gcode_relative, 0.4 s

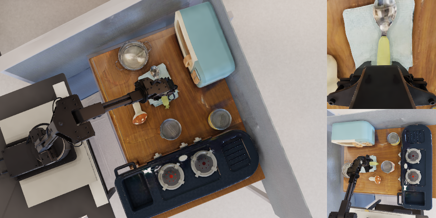R 372 34 30, -1 0 -100, 100 -1 -1, 35. Camera 329 -81 1008, 3 7 -100, 94 -35 1

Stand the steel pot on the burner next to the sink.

G91 G1 X-6.3 Y13.2 Z32.5 A0.9 B-1.3 C12.2 S36.0
